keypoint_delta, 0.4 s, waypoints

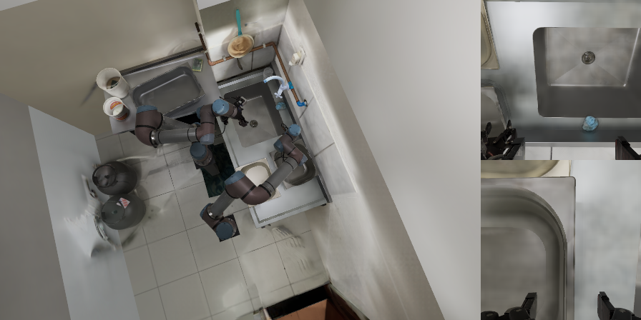R 347 1690 421, 4 100 -8, -40 9 91, 64. L 28 1397 539, 45 88 16, -34 0 94, 88. Camera 1784, 0 98 18, 100 0 0

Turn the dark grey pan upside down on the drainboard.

R495552495494501508502499491
